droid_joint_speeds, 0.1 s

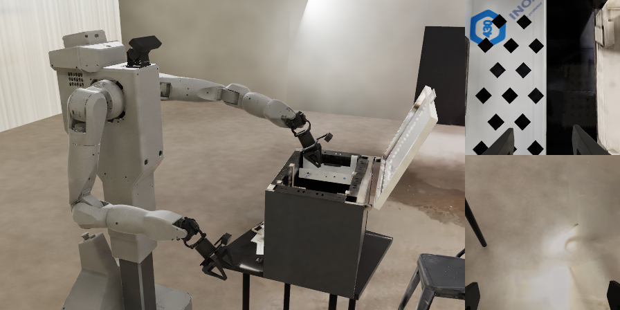R joints 7 -8 0 98 0 -40 0, 589 -279 107, 78 -6 -62, 2 -99 13, 89. L joints 77 42 -82 -75 121 44 -48, 809 229 372, 51 0 -86, -1 -100 0, 41. Torso joints -205. Base. Camera 1067 -1493 1030, -33 88 -34, 93 35 0

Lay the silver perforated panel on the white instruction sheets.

[0.00, 0.00, 0.00, 0.00, 0.00, 0.00, 0.00, 0.01, 0.11, -0.08, -0.43, 0.14, 0.08, -0.13, 0.31, 0.55, 0.000, 0.000, 0.000, 0.00]
